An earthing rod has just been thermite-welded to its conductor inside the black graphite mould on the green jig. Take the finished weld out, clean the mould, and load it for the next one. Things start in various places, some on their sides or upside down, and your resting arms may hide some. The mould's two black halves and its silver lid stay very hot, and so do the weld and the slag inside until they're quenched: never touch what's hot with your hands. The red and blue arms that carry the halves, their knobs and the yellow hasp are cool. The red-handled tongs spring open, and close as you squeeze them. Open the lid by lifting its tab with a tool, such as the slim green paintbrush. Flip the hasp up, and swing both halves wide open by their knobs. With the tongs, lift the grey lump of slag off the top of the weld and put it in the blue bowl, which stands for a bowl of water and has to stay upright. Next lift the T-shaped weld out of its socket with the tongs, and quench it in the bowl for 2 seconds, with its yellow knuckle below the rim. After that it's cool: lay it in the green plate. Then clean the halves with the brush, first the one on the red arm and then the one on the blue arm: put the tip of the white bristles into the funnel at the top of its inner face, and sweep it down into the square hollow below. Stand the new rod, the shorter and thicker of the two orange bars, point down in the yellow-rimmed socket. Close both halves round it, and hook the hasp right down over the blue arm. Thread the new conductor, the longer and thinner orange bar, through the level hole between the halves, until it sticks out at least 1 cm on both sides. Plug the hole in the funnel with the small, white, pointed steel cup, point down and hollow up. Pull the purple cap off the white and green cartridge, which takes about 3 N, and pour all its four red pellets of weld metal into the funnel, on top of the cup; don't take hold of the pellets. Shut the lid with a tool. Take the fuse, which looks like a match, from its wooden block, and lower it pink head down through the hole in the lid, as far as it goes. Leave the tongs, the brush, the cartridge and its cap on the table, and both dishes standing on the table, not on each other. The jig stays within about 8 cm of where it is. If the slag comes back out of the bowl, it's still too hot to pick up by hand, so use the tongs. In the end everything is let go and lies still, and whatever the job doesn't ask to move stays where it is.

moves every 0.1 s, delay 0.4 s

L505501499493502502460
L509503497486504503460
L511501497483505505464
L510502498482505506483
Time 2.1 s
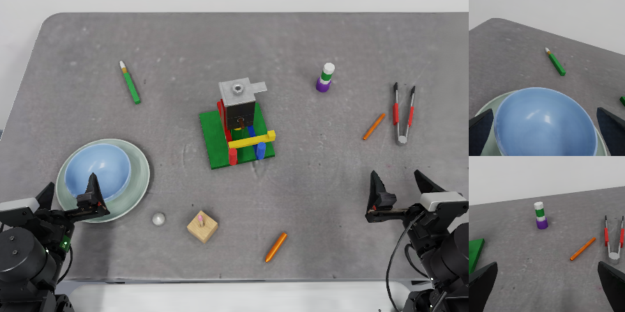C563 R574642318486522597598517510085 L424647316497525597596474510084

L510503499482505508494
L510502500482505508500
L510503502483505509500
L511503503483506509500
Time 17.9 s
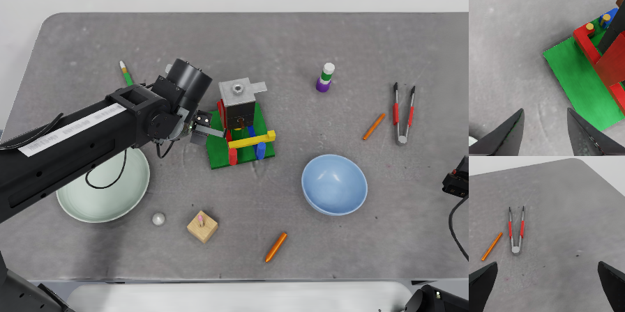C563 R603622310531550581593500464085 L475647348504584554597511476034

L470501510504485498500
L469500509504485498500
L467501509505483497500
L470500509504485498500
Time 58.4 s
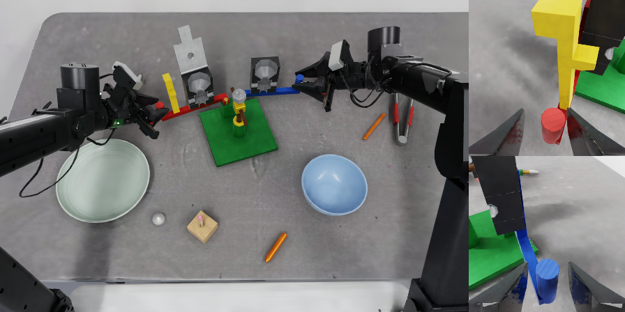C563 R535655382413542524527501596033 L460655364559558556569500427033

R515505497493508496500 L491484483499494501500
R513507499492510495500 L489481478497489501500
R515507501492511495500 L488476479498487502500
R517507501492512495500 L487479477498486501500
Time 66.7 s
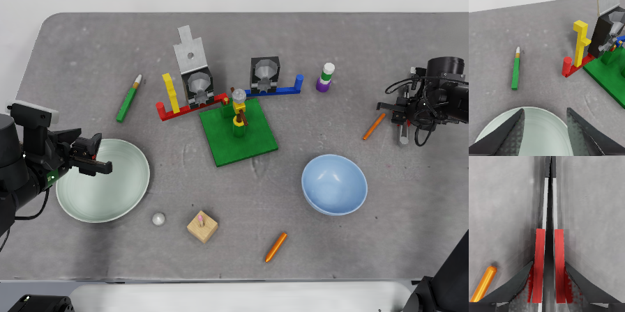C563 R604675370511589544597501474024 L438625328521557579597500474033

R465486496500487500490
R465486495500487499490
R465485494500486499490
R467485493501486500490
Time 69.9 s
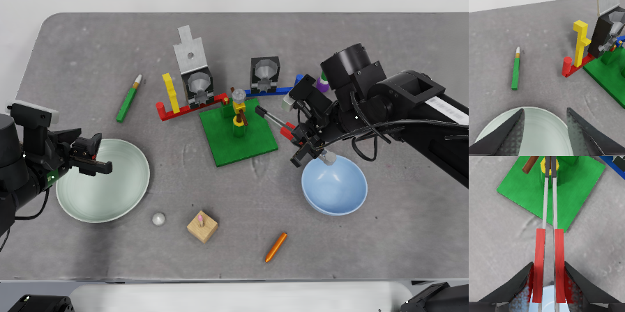C563 R529640335464589528564502577024 L438625328521557579597500474033

R498496504
R499494504
R499495503
R500495503
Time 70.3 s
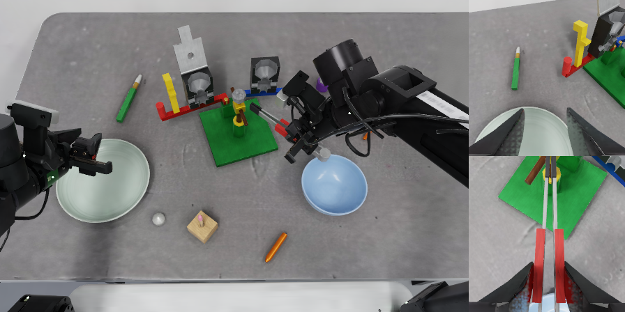C563 R527640336464589527564502577024 L438625328521557579597500474033

R500496503
R500496503
R500496503
R500496503
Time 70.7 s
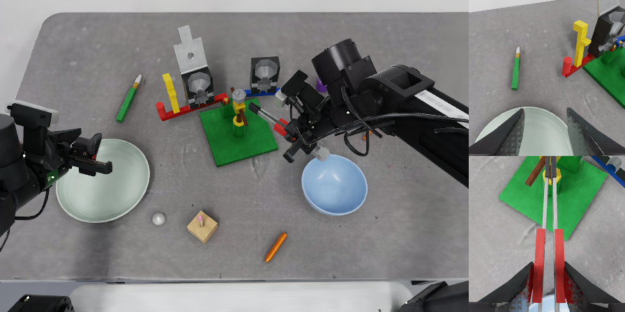C563 R527639337464589528564502577024 L438625328521557579597500474033

R500496503
R500496502
R500496502
R500498501
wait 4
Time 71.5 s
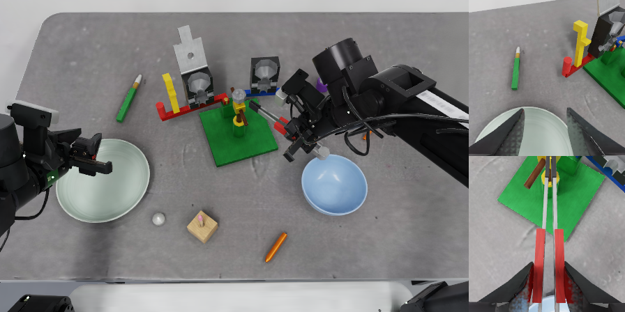C563 R527639337463588529564501577024 L438625328521557579597500474033

R500499501500500500514
R500499501500500500513
R500500500500500500511
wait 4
R495500504
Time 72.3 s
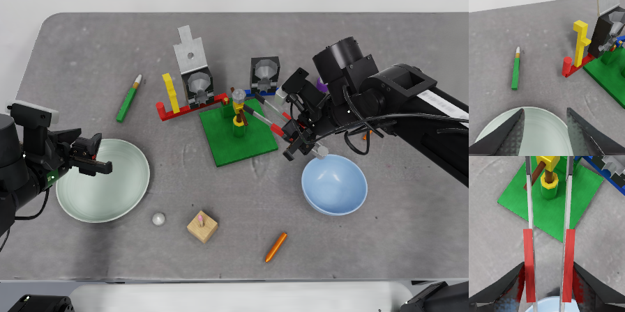C563 R527638337463588529564501577038 L438625328521557579597500474033

R490499508
R487499509499499500500
R488499508
R493500504
R494500503
R494501503
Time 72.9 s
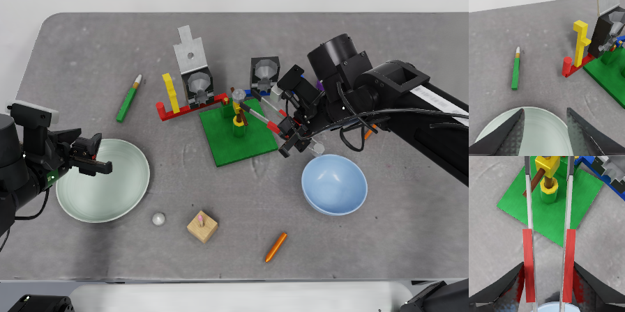C563 R524638339463588529564501577038 L438625328521557579597500474033

R494501504
R494501504
R494500505
R493500504
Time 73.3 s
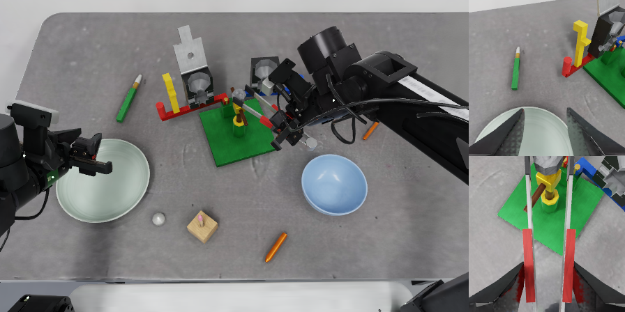C563 R521638342463588529564502577038 L438625328521557579597500474033

R495501502
R498501500
hold
hold
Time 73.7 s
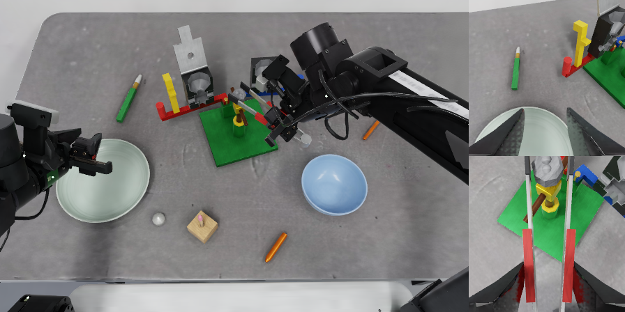C563 R519638344463588529564502577038 L438625328521557579597500474033

hold
R500504499
R500507499
R500506499500500500462
R500503500501500500462
R499501500500500500466
R500500499500500500466
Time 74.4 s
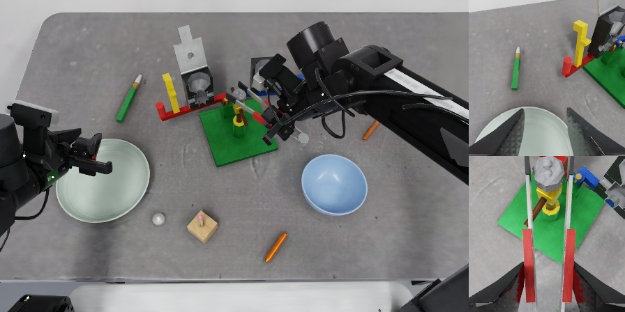C563 R518638344463589528564502577038 L438625328521557579597500474033

R500500499500500500466
R500496499
R500491499
R500488499
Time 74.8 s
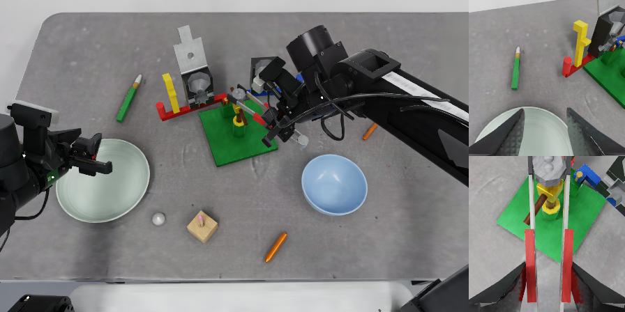C563 R518639344463588529564502577035 L438625328521557579597500474033

R499487499
R501481497500499498490
R502475495500498496490
R508486489499495489490
R513501483498493483490
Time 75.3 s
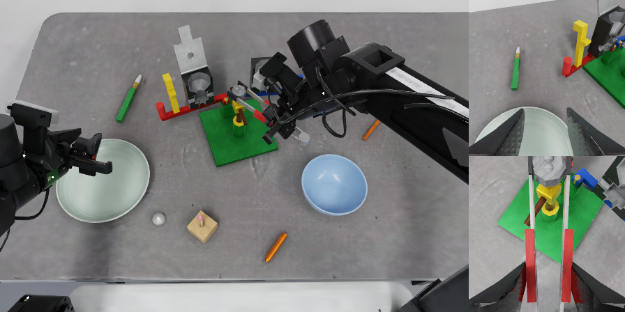C563 R518637344463588529564502577035 L438625328521557579597500474033

R517509480498492479490
R518506481499491479490
R518505483500490480490
R519507484500490480490
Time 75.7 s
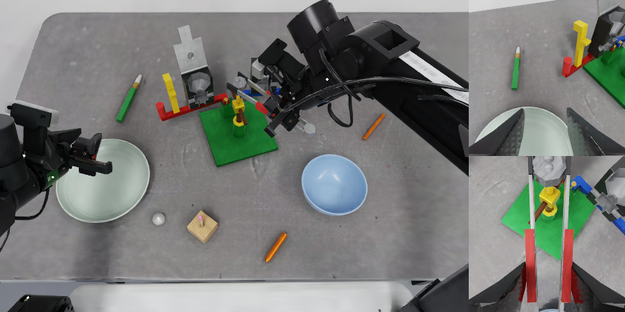C563 R520629342469591528561496579035 L438625328521557579597500474033

R519509484500490480490
R520510484499490480490
R520509485499489480490
R520508485500489480490
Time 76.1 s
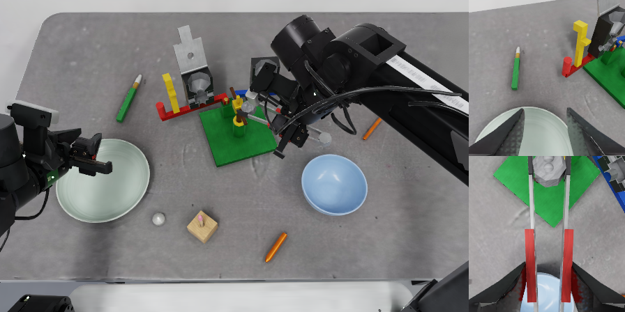C563 R525631336490596526550483585035 L438625328521557579597500474033

R520506486500489480490
R520503488500489481490
R520502489499488481490
R520500489499488480490
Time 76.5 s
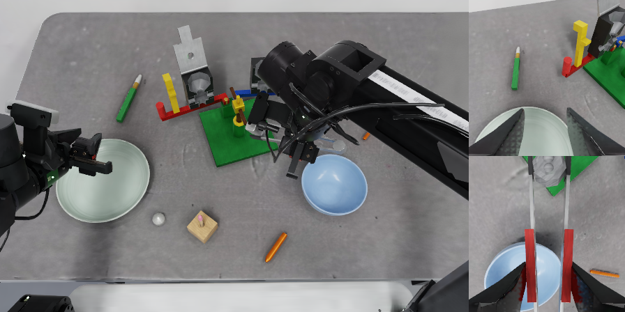C563 R532635330510596526533472590035 L438625328521557579597500474033

R519499490499488480490
R519498491500487480490
R518496492500487481490
R517494493499487481490
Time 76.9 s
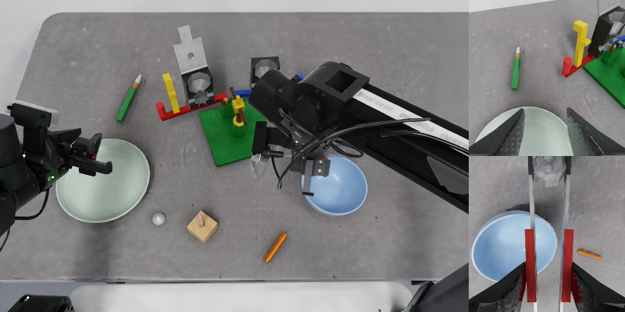C563 R538637326528592529513467593035 L438625328521557579597500474033

R516493494499487480490
R516493494499487480490
R515491495500487480490
R514490496500487480490
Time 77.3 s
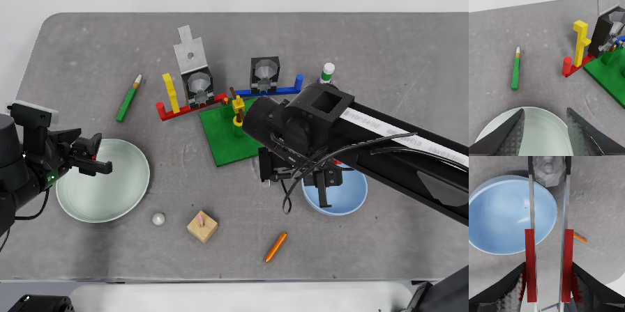C563 R543637323543583535491465593035 L438625328521557579597500474033

R512491497500486480490
R511492497499486480490
R509493498499486480490
R509494499500486480490
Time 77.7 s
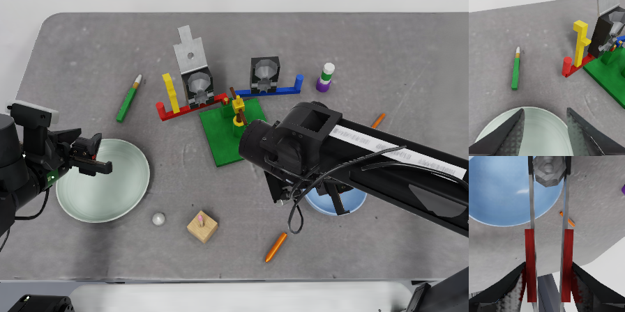C563 R547635322554572543469469590035 L438625328521557579597500474033

R508496499500486480490
R506497500500486480490
R503497500500486481490
R502497500501486480490
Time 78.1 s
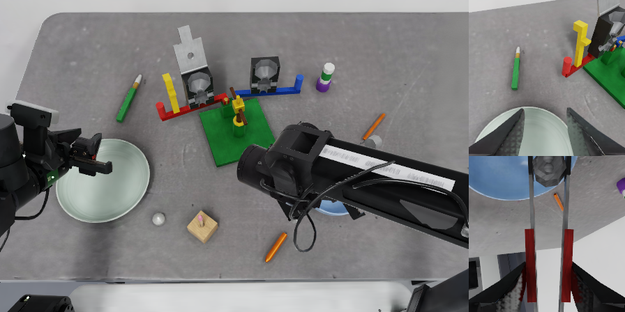C563 R549633321561559553449478583035 L438625328521557579597500474033

R502500500500490485490
R502503501500494490490
R502504501500496493490
R502505500500496493490
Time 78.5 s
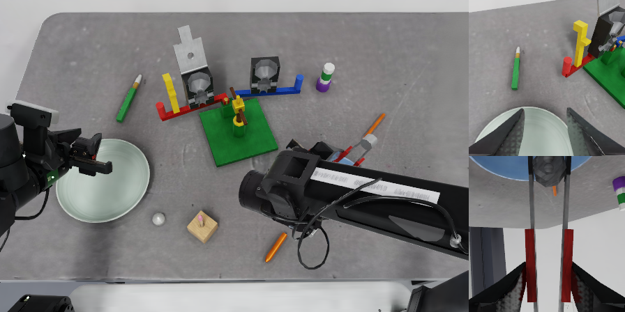C563 R551634320563545564432490573035 L438625328521557579597500474033

R501505500500496493490
R501502500500497494490
R502499500500498496490
R503497500500498496490
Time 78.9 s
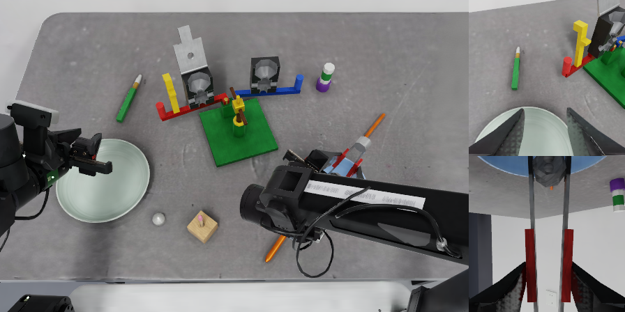C563 R551636320562539568427497568035 L438625328521557579597500474033

R503497500500498496490
R502497500500498496490
R502497500500499497490
R502496499500499497490
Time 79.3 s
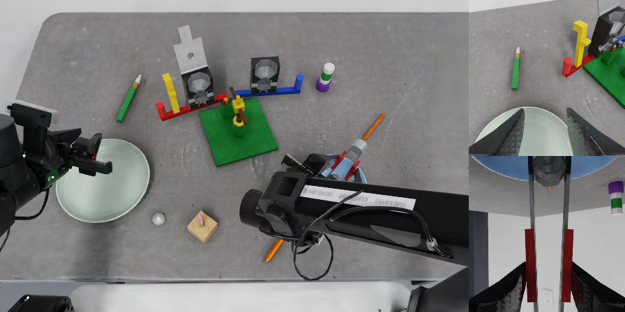C563 R550638320562537569426498567035 L438625328521557579597500474033

R503496499499499497490
R503497499499499496490
R503497499499499496490
R503497499499499496490
